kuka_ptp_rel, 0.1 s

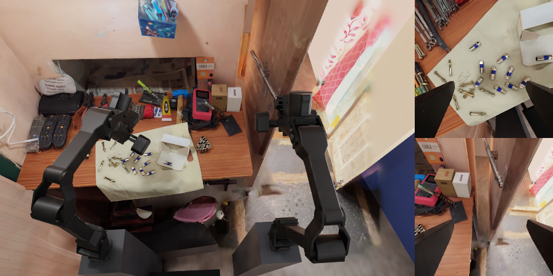R joints 0 69 73 -45 1 -1, 349 -312 281, 76 -2 -65, 0 -100 2, 86. L joints -18 94 85 -64 -5 14, 347 214 170, 30 -1 -95, -50 -85 -15, 86. Camera -141 -42 962, 52 -3 -85, -5 -100 1

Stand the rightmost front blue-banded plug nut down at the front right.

L: PTP_REL {A1 -3.69, A2 5.33, A3 2.29, A4 -4.33, A5 -1.35, A6 3.00}
